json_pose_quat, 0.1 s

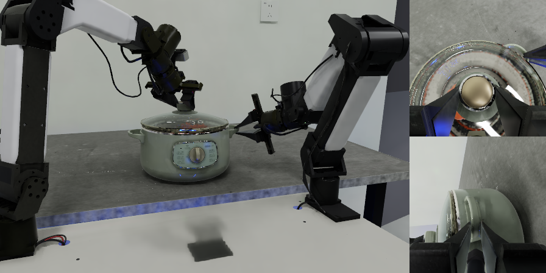R 282 -219 116, 76 57 -31, -20 -25 -95, 12. L 314 -74 184, 43 -52 -73, -76 -64 1, 45. Camera -613 173 334, 92 -30 -24, -31 -95 0
{"right": {"position": [0.282, -0.219, 0.116], "rotation": [0.514, -0.738, 0.334, -0.283], "gripper": 0.012}, "left": {"position": [0.314, -0.074, 0.184], "rotation": [0.156, 0.845, -0.391, 0.330], "gripper": 0.045}}

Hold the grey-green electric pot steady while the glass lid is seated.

{"right": {"gripper": 0.000}, "left": {"position": [0.313, -0.075, 0.181], "rotation": [0.161, 0.842, -0.390, 0.336], "gripper": 0.000}}
